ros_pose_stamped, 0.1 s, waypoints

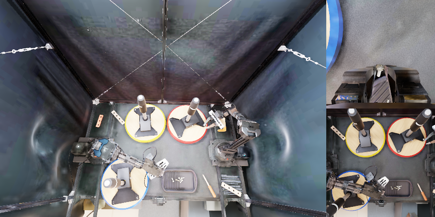R 172 -328 141, -45 82 -36, -89 -45 8, 19. L -123 15 76, 20 -1 -98, 65 -75 14, 11. Camera -217 9 1240, 43 -1 -90, 2 -100 2
right_pose: {position: {x: 0.1717, y: -0.3280, z: 0.1412}, orientation: {x: -0.690, y: 0.452, z: 0.498, w: 0.266}}
right_gripper: {position: 0.0194}
left_pose: {position: {x: -0.1228, y: 0.0146, z: 0.0760}, orientation: {x: 0.930, y: 0.354, z: 0.091, w: 0.042}}
left_gripper: {position: 0.0106}

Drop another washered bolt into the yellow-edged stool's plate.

right_pose: {position: {x: 0.1713, y: -0.3280, z: 0.1409}, orientation: {x: -0.691, y: 0.452, z: 0.497, w: 0.267}}
right_gripper: {position: 0.0191}
left_pose: {position: {x: -0.1012, y: 0.0332, z: 0.0974}, orientation: {x: 0.937, y: 0.315, z: 0.140, w: 0.056}}
left_gripper: {position: 0.0000}
